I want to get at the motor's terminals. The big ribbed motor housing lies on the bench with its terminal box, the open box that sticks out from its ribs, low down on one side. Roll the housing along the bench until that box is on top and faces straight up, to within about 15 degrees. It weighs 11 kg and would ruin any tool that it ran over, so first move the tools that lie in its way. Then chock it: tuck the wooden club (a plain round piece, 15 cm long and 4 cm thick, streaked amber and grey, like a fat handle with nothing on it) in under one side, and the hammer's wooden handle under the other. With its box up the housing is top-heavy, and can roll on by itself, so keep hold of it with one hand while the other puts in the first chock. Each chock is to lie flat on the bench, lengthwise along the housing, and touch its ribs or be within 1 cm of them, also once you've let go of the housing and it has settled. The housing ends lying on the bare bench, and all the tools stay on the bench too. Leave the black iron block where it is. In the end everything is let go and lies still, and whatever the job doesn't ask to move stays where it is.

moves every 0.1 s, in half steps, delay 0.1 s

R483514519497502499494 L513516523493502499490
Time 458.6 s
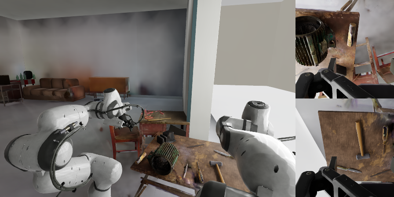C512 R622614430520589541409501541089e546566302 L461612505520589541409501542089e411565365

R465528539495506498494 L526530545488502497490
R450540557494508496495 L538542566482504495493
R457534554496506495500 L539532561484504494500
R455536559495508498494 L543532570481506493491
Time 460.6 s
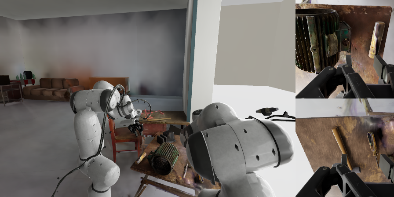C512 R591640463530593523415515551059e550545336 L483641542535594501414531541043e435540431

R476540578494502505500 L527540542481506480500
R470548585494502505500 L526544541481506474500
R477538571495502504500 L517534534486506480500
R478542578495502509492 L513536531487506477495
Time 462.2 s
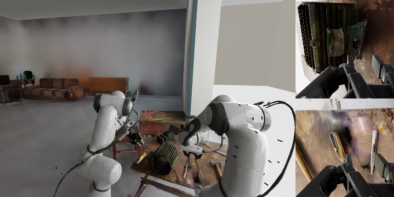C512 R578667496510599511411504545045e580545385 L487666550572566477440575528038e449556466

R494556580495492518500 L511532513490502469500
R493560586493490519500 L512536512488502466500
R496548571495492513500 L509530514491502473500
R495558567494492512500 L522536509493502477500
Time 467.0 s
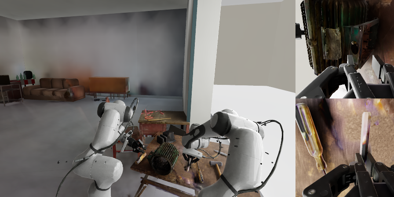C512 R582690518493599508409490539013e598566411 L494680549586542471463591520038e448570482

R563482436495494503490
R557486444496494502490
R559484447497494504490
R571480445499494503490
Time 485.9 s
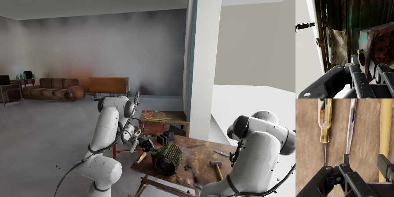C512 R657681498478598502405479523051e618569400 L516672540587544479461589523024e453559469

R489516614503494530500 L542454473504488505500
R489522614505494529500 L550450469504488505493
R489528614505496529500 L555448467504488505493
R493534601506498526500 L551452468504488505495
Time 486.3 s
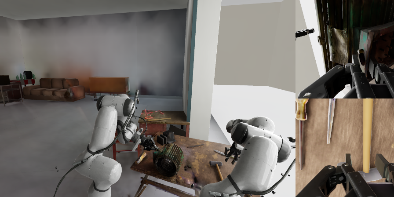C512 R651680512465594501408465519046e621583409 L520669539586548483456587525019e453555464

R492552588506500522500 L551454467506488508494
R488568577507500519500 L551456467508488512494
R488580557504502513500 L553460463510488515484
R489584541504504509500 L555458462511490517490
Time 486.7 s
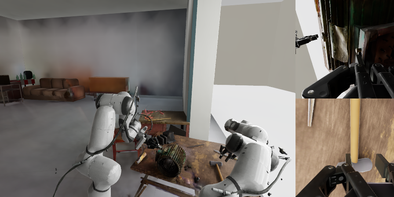C512 R646683523455589500412455515047e621600418 L526665536583554488451583527009e454551457

R491584527504506505500 L561454457510492520492
R493580517504506503500 L564458458511494523494
R494574514504506500500 L557466461514494529495
R494576514506506499500 L553470463515494531500
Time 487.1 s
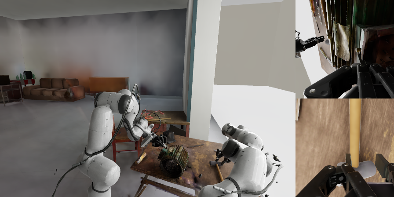C512 R641693526452588499413452515047e620610422 L536660531578562492443576530005e454547449

R499562512505506497500 L550476465515494531500
R503546507505506497500 L550478465514494529496
R511532504504506498500 L551480467514494529496
R515524504504506498500 L549482468513494527496
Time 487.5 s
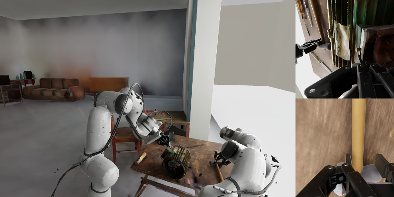C512 R638699527452588500413452515047e619612422 L545656527568574498432564536005e455545442

R517520503504506498500 L547484468513494527496
R517520503504506498500 L549484468511496528496
R513520500 L549486468511496528496
R510516497 L549486468511496528496
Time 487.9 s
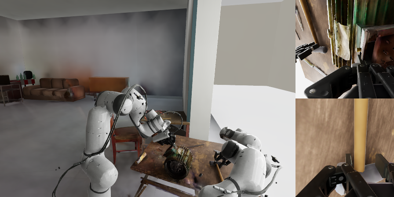C512 R639700528452588501413453516047e619612422 L551655524555583504422550539005e456544439

R505510497 L561484461512496525495
L577482456513498523495
L584484453513500523494
R497498504 L584486453511500523494
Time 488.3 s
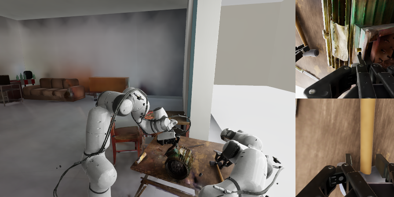C512 R640702527452588502414452517047e620612422 L556653522542590511415534541006e458544438

L580492455511498523494
L575496457510498524495
L566498462509498527495
L554502469509498529496
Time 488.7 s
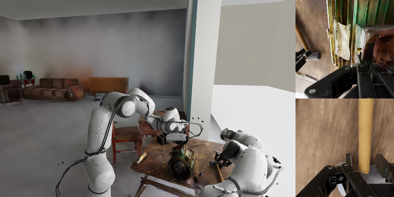C512 R640702527452588503414452516047e620612422 L567652516531593518412521543005e463546438

L549504472509496529496
L547504473509496529496
L536504478506496522496
L531504481505496520496
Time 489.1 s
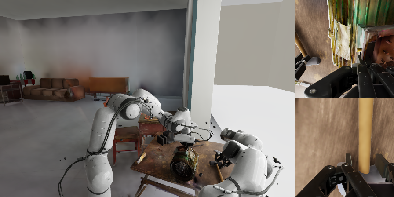C512 R640702527452588503414452516047e620612422 L575653512519595524410507544005e469548438

L525504483504496518496
L525504483504496518496
L526504485505496515496
L524506486504498513496
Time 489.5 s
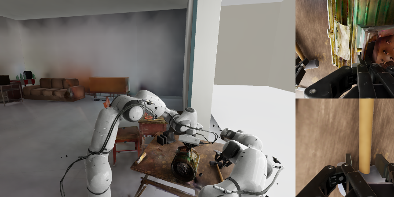C512 R640702527452588503414452516047e620612422 L578653511511596527410498543005e473550438

L523506487503498512496
L517504489503498510496
L515504490503496510496
L515504490503496510496
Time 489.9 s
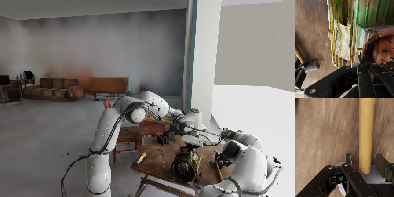C512 R640702527452588502414453516047e620612422 L581653509507596529410493544005e477552438

L510502493502496508496
L505502496501496506496
hold
L494500501
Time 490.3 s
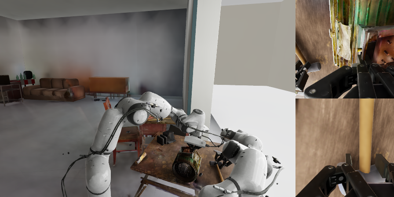C512 R640702528452588503414453517047e620612422 L584654508505595530410491543005e479554438

L490498503
L488498503
L490498503
L490498503
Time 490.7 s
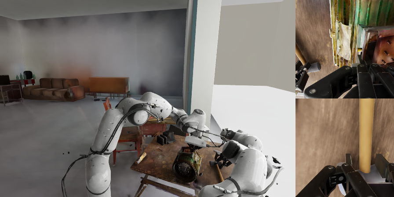C512 R640702528452588503413453517047e620612422 L584654508504595529410491543005e479554438

L490498503
L490498503
L490498503
L490498503
R495504498500500500460 L490498503
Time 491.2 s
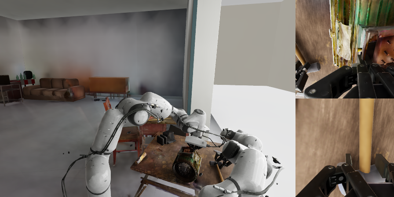C512 R640702528452588503414453517047e620612422 L584654508504595529410490542005e480554438

R491508500500500500460 L490498503
R491508500500500500460 L490498503
R491506500500500500467 L490498503
R495506498500500500477 L490498503
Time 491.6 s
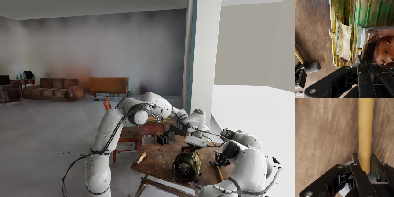C512 R639702528452588502414452516022e620612422 L584654508504595529410490542005e480554438

R499508498500500500480 L490498503
R499506498500500500480 L490498503
R499506498500500500480 L490498503
R484476503500502500490 L490498503
R469446509500504500490 L490498503
R442446517500518500490 L490498503
R415448526502530499490 L490498503
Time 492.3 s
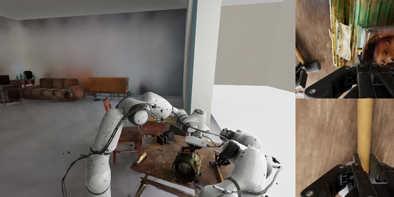C512 R638702528452588502414453517021e620611422 L584654508504595529410490542005e480554438

R416448523503530501490 L490498503
R406454517502528504490 L490498503
R404462513500528504490 L490498503
R424464508502522504490 L490498503
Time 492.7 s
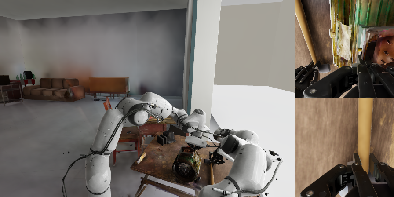C512 R627701534454588509416454528021e618603422 L584654508504595529410490542005e480554438

R425470510502516504490 L490498503
R428474512502512504490 L490498503
R439474512502508504490 L490498503
R440478514502506504490 L490498503
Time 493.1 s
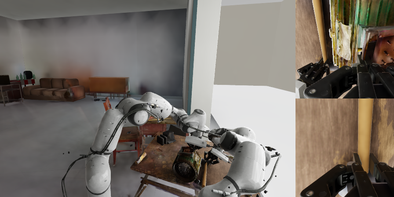C512 R618702536455588511418454534021e615598422 L584654508504595529410490542005e480554438

R442482513504506503490 L490498503
R448484512504506505490 L490498503
R452486510504504505490 L490498503
R455488508503504505490 L490498503
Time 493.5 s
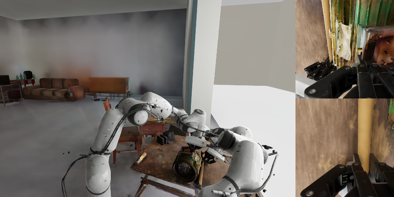C512 R613702538455589512418454535021e613597423 L584654508504595529410490542005e480554438

R457490507502504504490 L490498503
R461490506502504504490 L490498503
R461492506504504503490 L490498503
R461494506504504503490 L490498503
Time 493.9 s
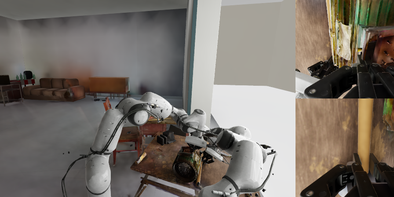C512 R610702538455589511418454535021e612597423 L584654508504595529410490542005e480554438

R461496506504504503490 L490498503
R462496505502504504490 L490498503
R464496504503504505490 L490498503
R468496502503504505490 L490498503
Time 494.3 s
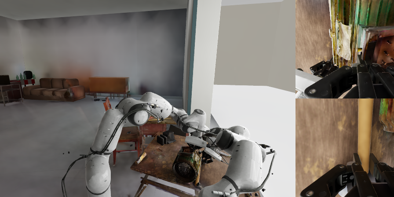C512 R608702539455589512418454535021e612597424 L584654508504595529410490542005e480554438

R472496502503504505490 L490498503
R474496501503504505490 L490498503
R474496501503504505490 L490498503
R476496501 L490498503
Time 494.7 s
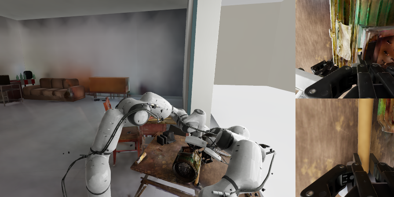C512 R607702539455588512419453535021e611597424 L584654508504595529410490542005e480554438

R481496498 L490498503
R486496498 L490498503
R492496497 L490498503
R496496495 L490498503
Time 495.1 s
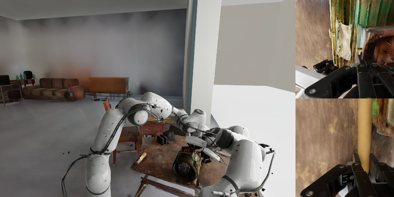C512 R605702540454588514420452535021e611596424 L584654508504595529410490542005e480554438

R496496495 L490498503
R496496495 L490498503
R497500499500500500525 L490498503
R500502500500500500525 L492498502
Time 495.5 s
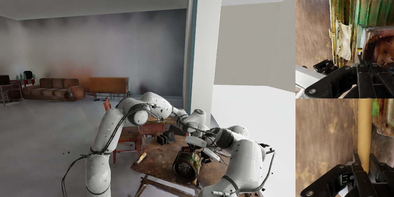C512 R605702540454588514420452536021e611596424 L584654508504595529410490542005e480554438

R502498499500500500525 L494498501
R509492500499500498516 L494498501
R524472490501500497506 L496498500501500502514
R537454480 L496498500501500502507
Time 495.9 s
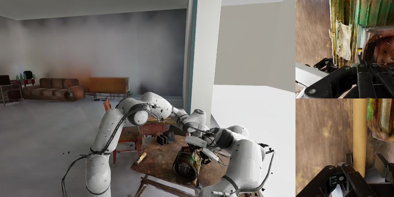C512 R602702540453587514420451536046e611595423 L584654508503596529410490542005e480554438

R547434468 L497498499501500502514
R552420460 L505498496502502499505
R560414449 L506498495502502499513
R563412441 L506498495501502497508
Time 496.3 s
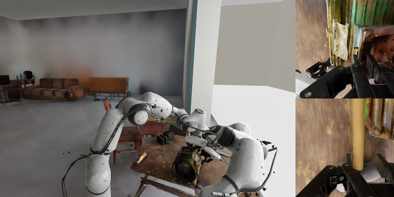C512 R606696538454587515421452537045e612591421 L583654509502595530409489541020e480554438

R552428446497494499500 L507500492499502498506
R553428443498492501500 L505500493499502498506
R554428443498492501500 L505500493499502498506
R549436450498492501500 L505498493
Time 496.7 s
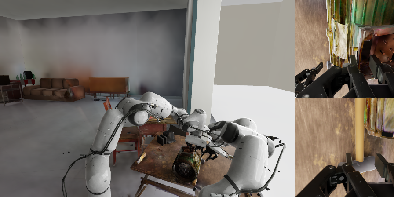C512 R613686533454588515421452538045e613583416 L583654508501595530410488541032e480554438

R557428444498494501500 L506470484
R563420438500494500500 L502442477
R570410433500492500500 L477426484
R574404429500492500500 L452420497
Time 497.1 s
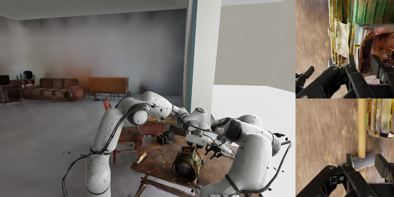C512 R620678527454588515421452538045e614577411 L583650507502595530410489541034e478553437

R557424444500492500500 L427446515
R536450460500492500500 L408476531
R516474474501492502500 L397502539
R506486484501492502500 L420512528498506501500
